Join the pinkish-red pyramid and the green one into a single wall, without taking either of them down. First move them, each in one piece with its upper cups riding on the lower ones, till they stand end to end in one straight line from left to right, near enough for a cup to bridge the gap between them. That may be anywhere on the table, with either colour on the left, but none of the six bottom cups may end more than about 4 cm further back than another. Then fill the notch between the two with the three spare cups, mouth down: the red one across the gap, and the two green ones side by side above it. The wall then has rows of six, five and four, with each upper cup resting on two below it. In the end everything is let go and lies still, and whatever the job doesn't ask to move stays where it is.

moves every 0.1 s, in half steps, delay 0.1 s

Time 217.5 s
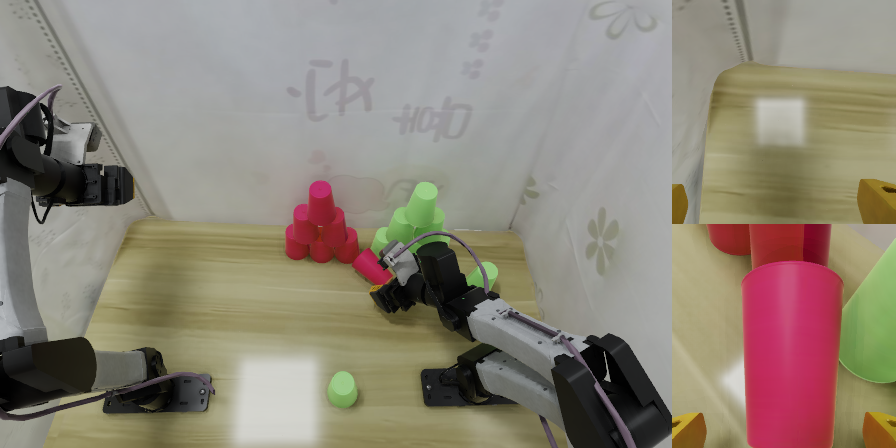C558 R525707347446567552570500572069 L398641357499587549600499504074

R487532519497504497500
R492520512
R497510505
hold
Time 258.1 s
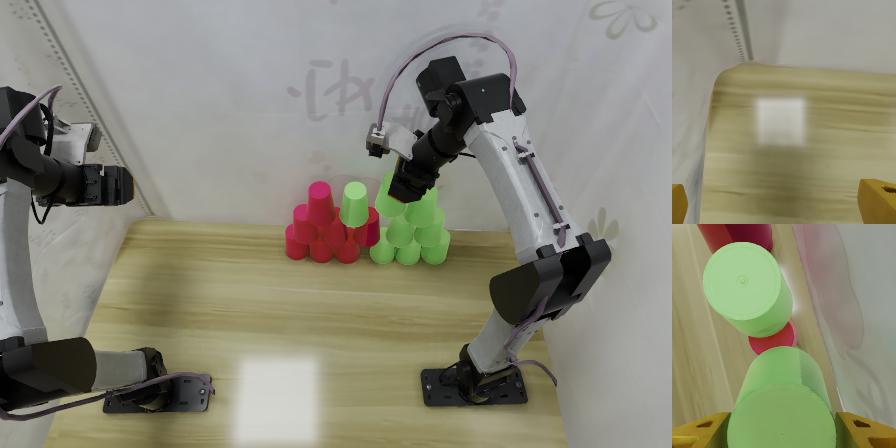C558 R526649366459590514530498595044 L398641357499587548600499504074

R498504501
hold
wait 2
R499510498
R497520497498498501500
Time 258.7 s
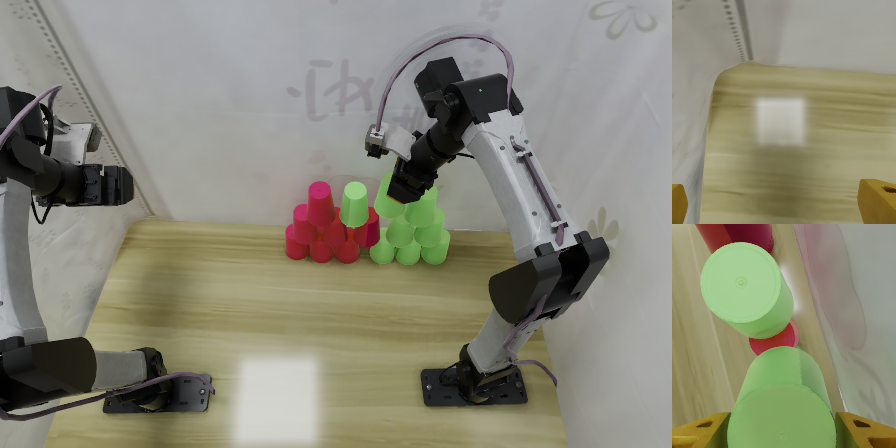C558 R525650366459590514530499595044 L398641357499587548600499504074

R501524494
R499518493
R501508492
R502498490
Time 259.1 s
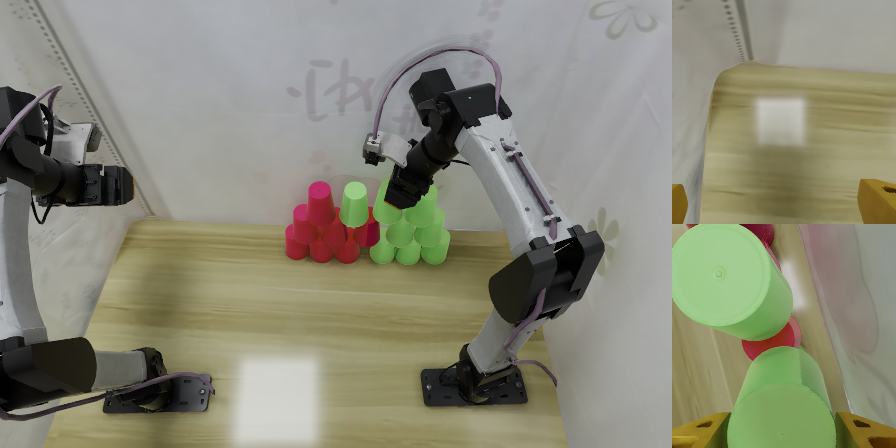C558 R525656367460591511530502595044 L398641357499587548600499504074

R503494487
R501498489
R502496490
R502496490
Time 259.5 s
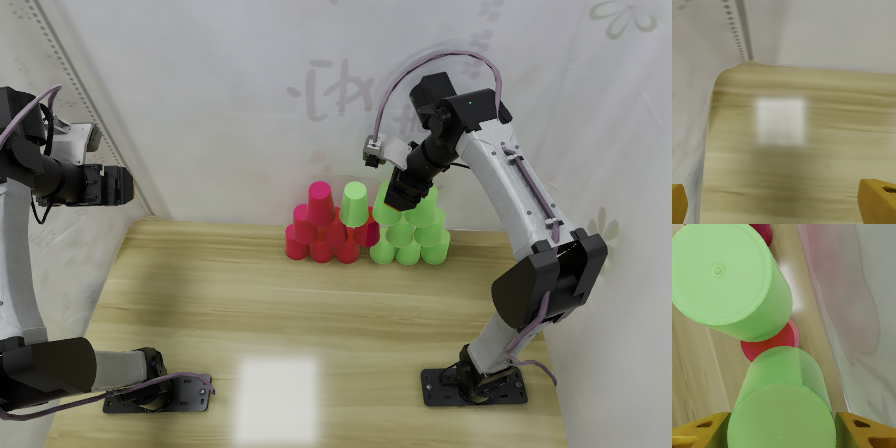C558 R525657367459590513530500595044 L398641357499587548600499504074

R501496492
R501496492
R501496492
R501496492
R502496493
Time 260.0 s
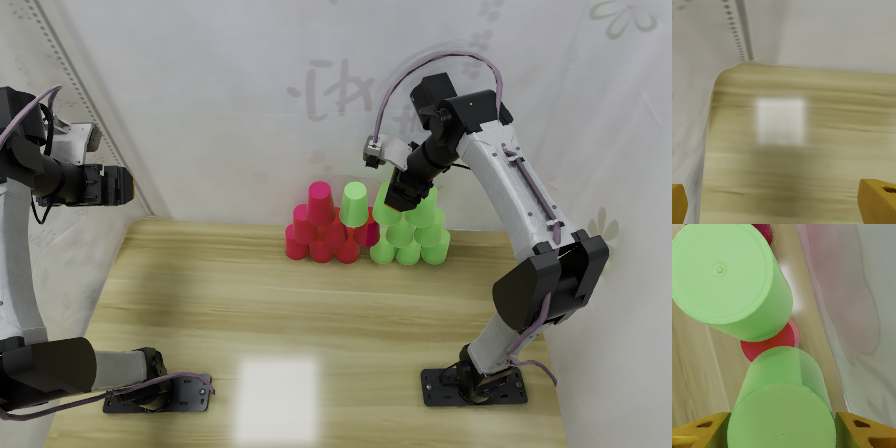C558 R525656367459590513530500595044 L398641357499587548600499504074

R501496494
R502496496
R500498497
R500498497
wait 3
R500498500500500500520
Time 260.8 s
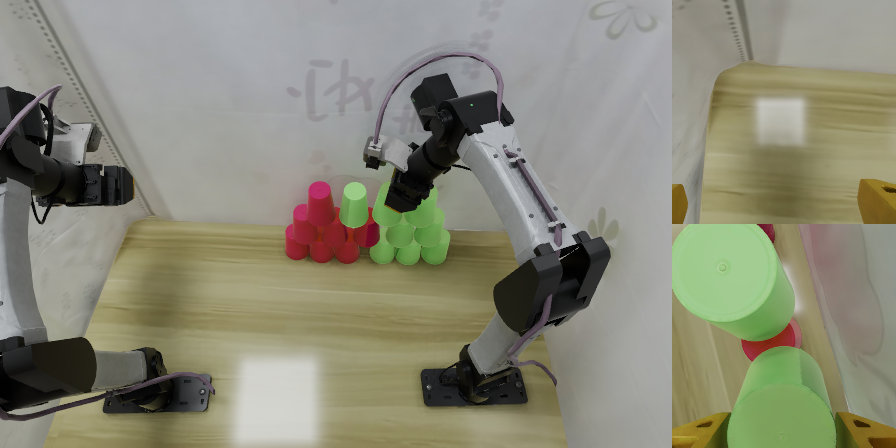C558 R525656366458590513529500596044 L398641357499587548600499504074

R500498500500500500520
R498496501501500502510
R500496503
R500496503
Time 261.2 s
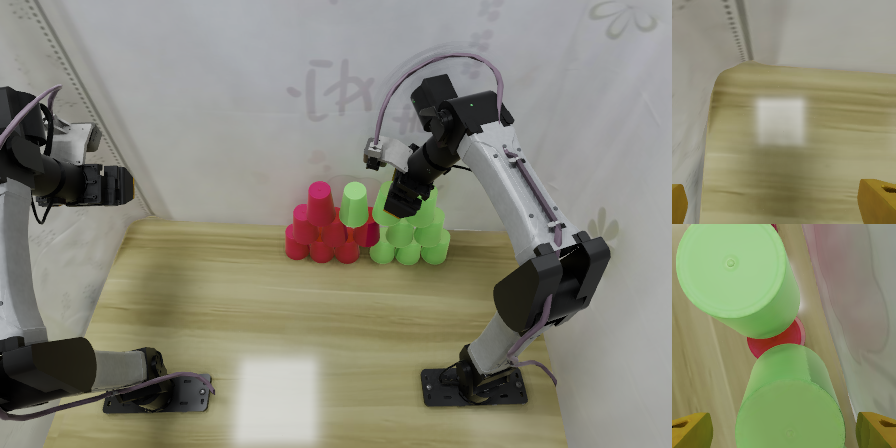C558 R525657366458590512529501596063 L398641357499587548600499504074

R500496503
R498478501510500502500
R498460501515500503500
R500436500523500507500
R501418502530500509500
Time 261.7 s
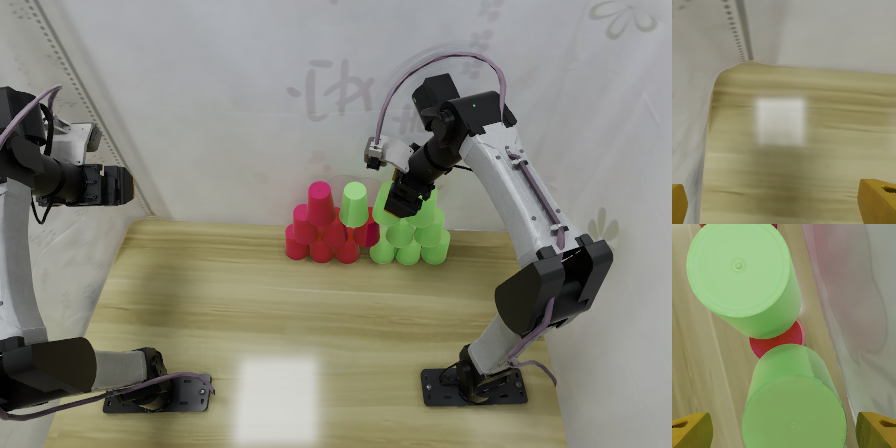C558 R525655365458590514529499596063 L398641357499587548600499504074

R520408499529514510500
R539406497526528510500
R579426495512558508500
R611448494499584508500
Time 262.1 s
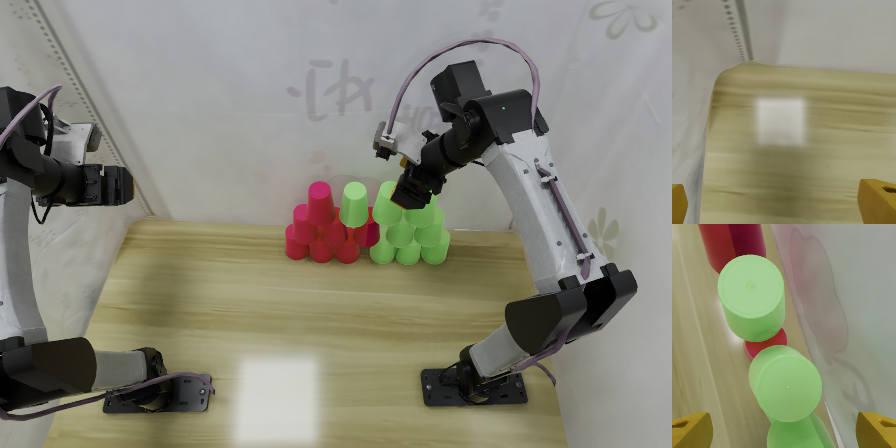C558 R528642364454584528535488593063 L398641357499587548600499504074

R634476497488602507507
R641496496482608507507
R646518495479612506509
R647526496479612506506
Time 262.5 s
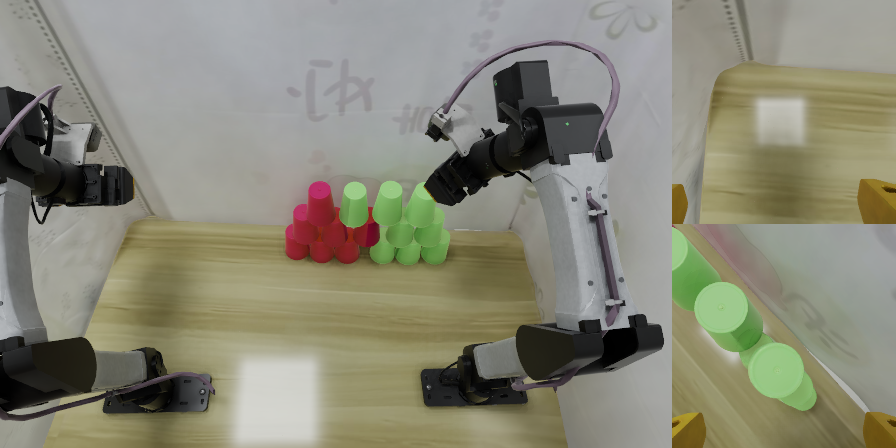C558 R548637362468583545574493566071 L398641357499587548600499504074

R634524494484604505500
R621520494488594504500
R590516494493572504500
R570512497496556501500
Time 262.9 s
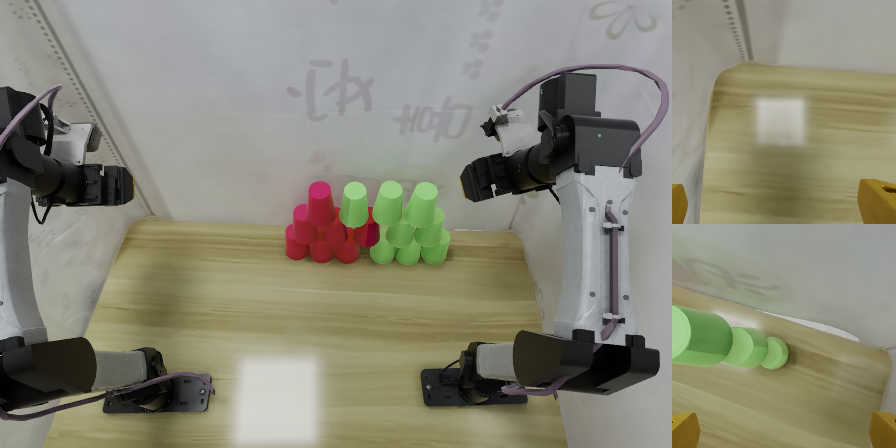C558 R567640361488586549597501523076 L398641357499587548600499504074

R544506500499536498500
R530504502500522497500
R520502502499514496500
R517502502499512496500
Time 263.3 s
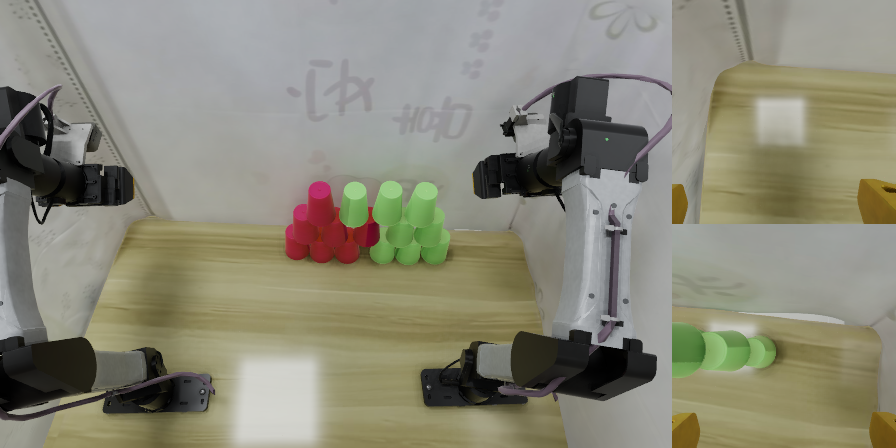C558 R572641360493587549600503509076 L398641357499587548600499504074

R518502503499510496500
R517500502499510496500
R513500503500508497500
R510500502
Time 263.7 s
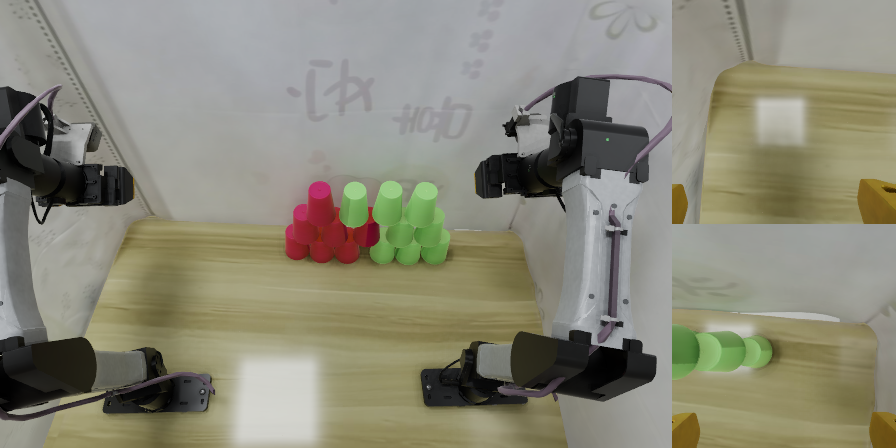C558 R573641360496587549600502506076 L398641357499587548600499504074

R507500502
hold
hold
hold
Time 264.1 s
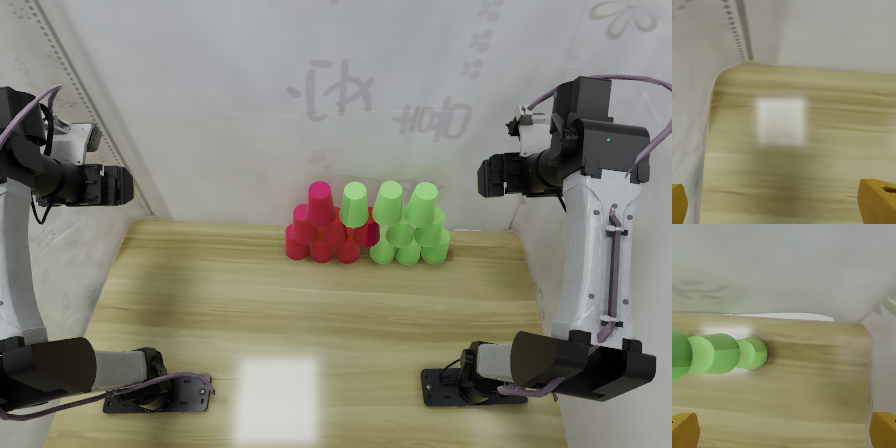C558 R574641360498587549600501503076 L398641357499587548600499504074

hold
hold
hold
hold
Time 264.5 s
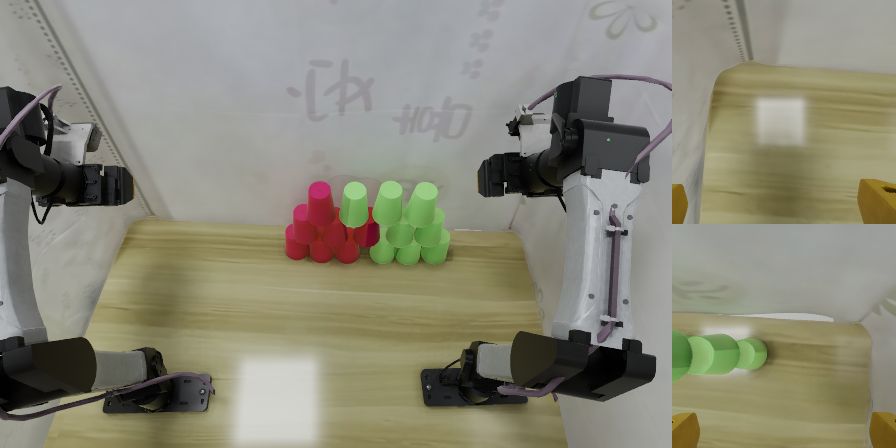C558 R574641360498587550600501503076 L398641357499587548600499504074

hold
hold
hold
hold
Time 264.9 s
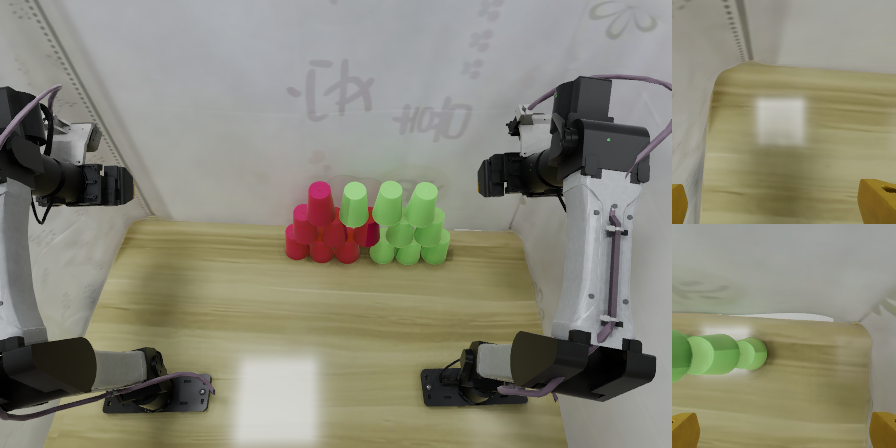C558 R574641360498587550600501503076 L398641357499587548600499504074

hold
hold
hold
hold
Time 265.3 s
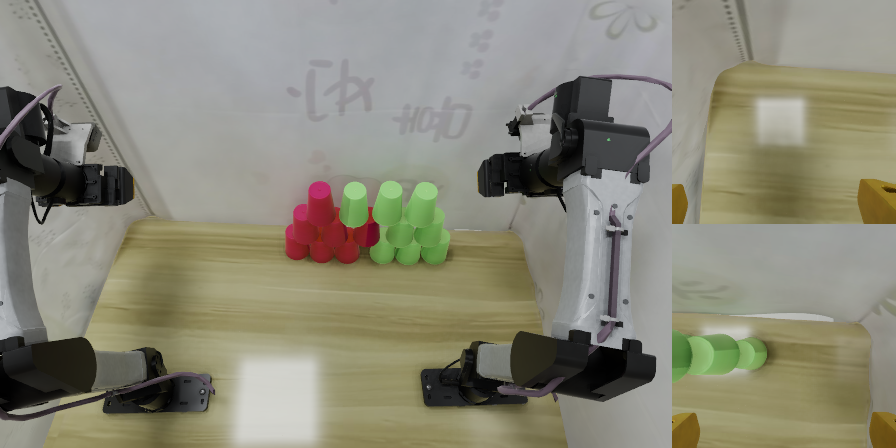C558 R574641360498587550600501503076 L398641357499587548600499504074

done
